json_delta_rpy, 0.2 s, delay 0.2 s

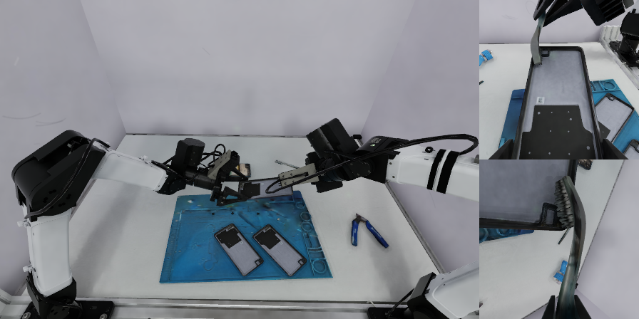R 320 -197 196, 68 8 -73, 69 27 67, 15. L 301 -5 142, -4 -96 -28, -100 4 0, 73. Camera -168 5 656, 76 1 -65, 2 -100 1

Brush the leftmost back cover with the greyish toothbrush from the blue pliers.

{"right": {"position": {"x": 14.0, "y": -9.4, "z": 21.9}, "rotation": {"roll": 5.0, "pitch": -2.0, "yaw": 0.8}, "grip": 0.00}, "left": {"position": {"x": 12.6, "y": -9.6, "z": 13.6}, "rotation": {"roll": -4.8, "pitch": -1.1, "yaw": 2.0}, "grip": 0.66}}
